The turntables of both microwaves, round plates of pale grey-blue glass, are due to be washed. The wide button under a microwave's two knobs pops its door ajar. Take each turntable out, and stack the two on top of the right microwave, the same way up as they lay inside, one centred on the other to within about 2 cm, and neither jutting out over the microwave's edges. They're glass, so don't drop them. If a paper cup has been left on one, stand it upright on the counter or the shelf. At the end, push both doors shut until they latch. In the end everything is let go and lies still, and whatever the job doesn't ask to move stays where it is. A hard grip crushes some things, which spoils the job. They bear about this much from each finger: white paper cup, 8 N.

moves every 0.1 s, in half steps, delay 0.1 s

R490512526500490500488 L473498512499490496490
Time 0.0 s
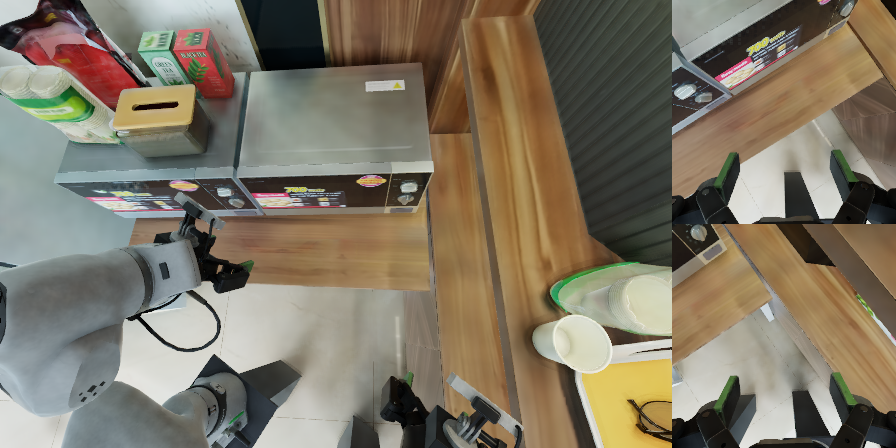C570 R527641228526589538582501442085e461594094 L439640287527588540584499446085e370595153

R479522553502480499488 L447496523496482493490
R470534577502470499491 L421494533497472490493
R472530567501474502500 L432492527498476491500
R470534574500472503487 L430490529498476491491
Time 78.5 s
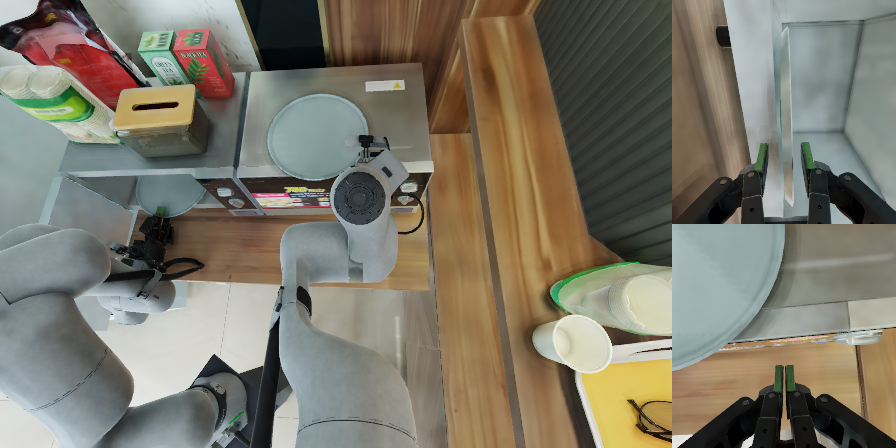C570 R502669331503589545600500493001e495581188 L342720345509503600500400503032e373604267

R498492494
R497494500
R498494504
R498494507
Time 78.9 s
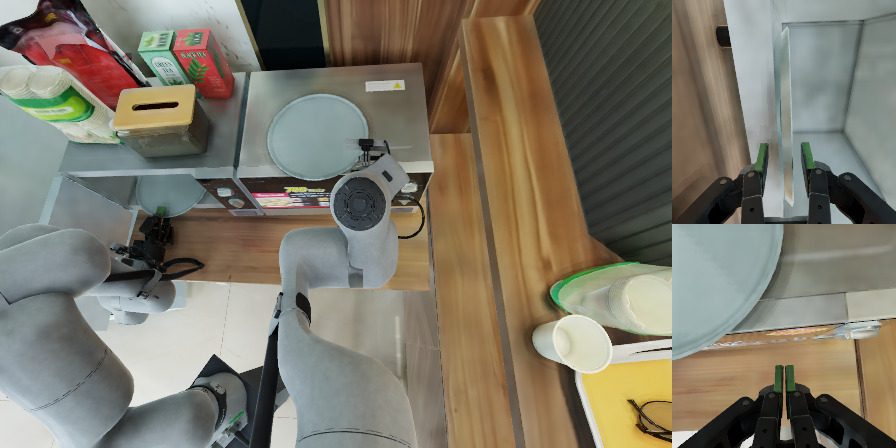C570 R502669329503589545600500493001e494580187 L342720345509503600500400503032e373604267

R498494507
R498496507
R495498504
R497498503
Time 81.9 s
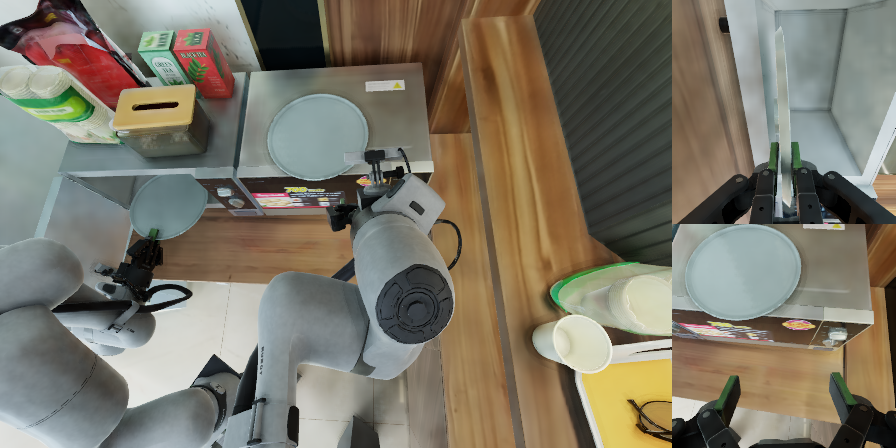C570 R502635311491577563599501513085e493569156 L343713323518504598499400504010e368597259

R501500504 L499430423520510499490
R501500504 L496434441520506499490
R498500504 L500428440520506499490
R498500504 L507420440522510498490
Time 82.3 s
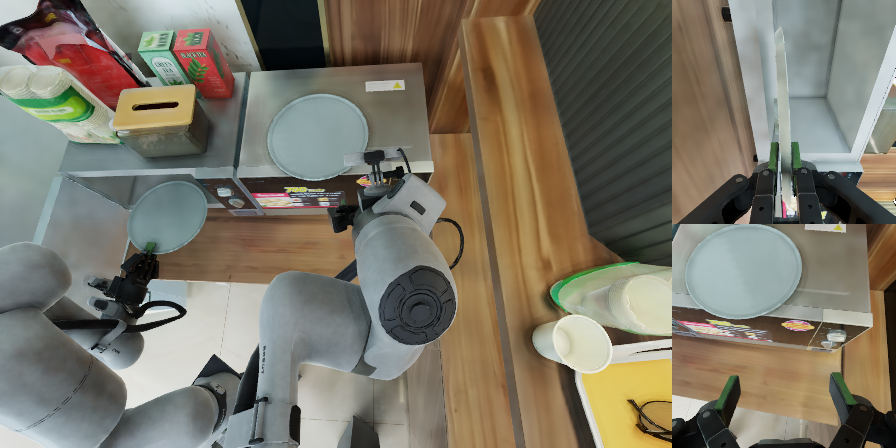C570 R503635311491577563599500515085e493569156 L344711311523504597500400504010e366596256

R498500504 L518414431522514498490
L509420448519508498490
L513414450519508498490
L522408451519512498490
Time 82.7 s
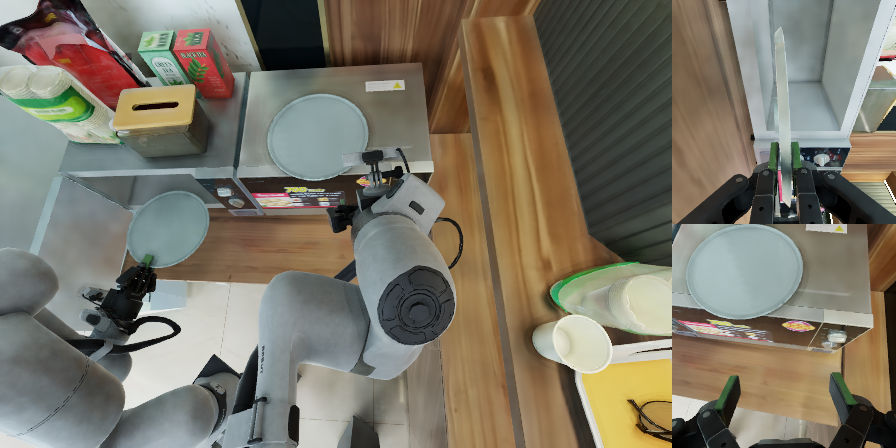C570 R503635311491577563599499515085e492569156 L347707301530504595499400504010e364594253

L534398444520516496490
L524406460520510496490
L519394466520508496490
L517384470519508498490
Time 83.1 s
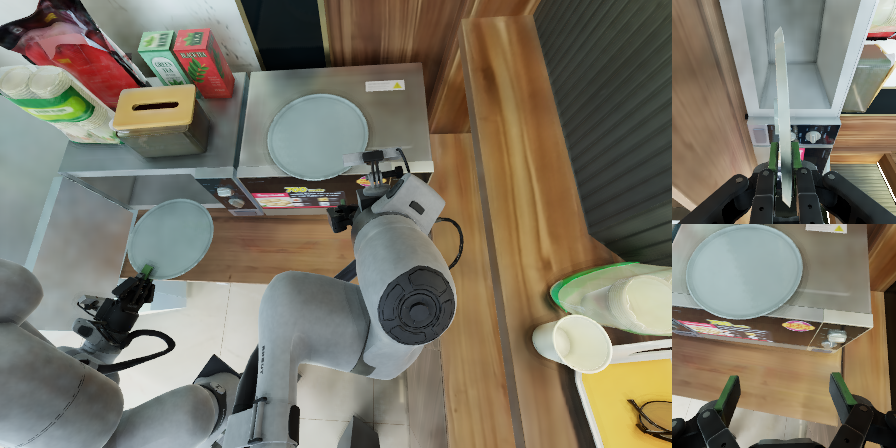C570 R503635311491577563599499515085e492569156 L353701293538503592499400503010e365589247

L520370468519510498490
L513388481516506497490
L508380494515502496490
L503372503513502494490
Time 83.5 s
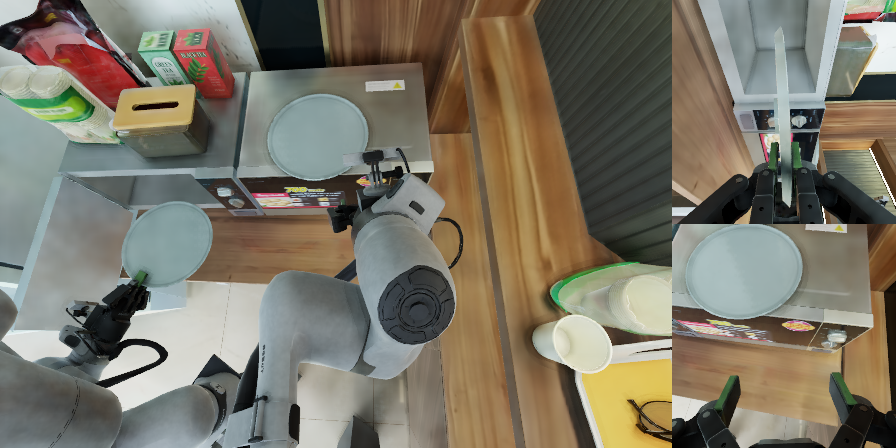C570 R503635311491577563599499515085e492569156 L356692287543501590501400501010e370581236

L502358506513502494490
L499374508515500493490
L498364510515498493490
L496360508515498493490
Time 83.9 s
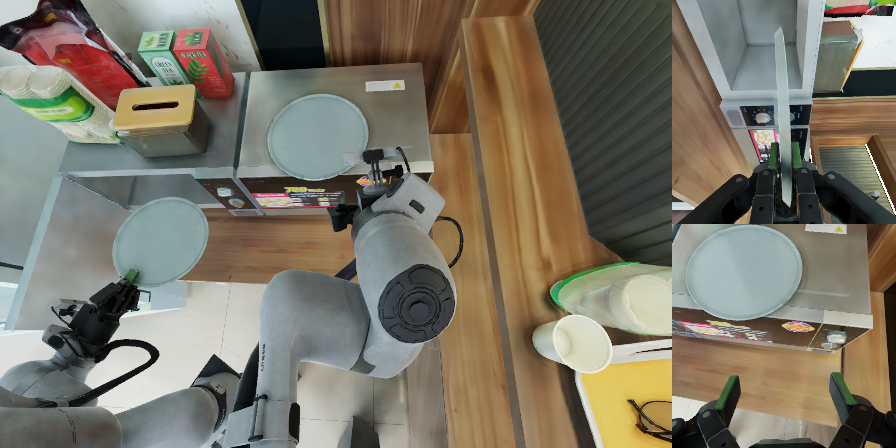C570 R503635312491577564599499515085e492569156 L357681287545502590501400501010e377573218

L496350508515498493490
L494364508515498493490
L491358505516496492490
L491356502515496493490
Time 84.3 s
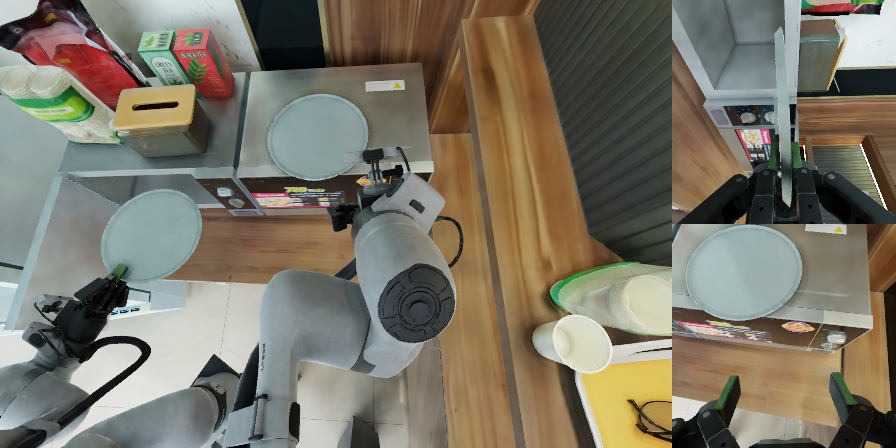C570 R503635312491577564599499515085e492569156 L357669288545501589501400501010e386571196

L491350502513498494490
L492370499513498494490
L505370503513504494490
L518372509511508494490
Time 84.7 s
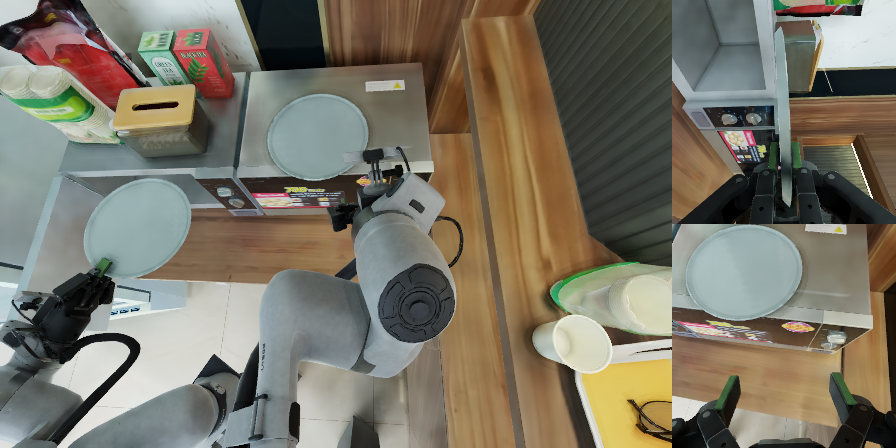C570 R503635312491577564599499515085e492569156 L358657289546500589500400500010e395573180

L529370513511514494490
L546386522509522495490
L561402527508528494490
L565420529508532494490
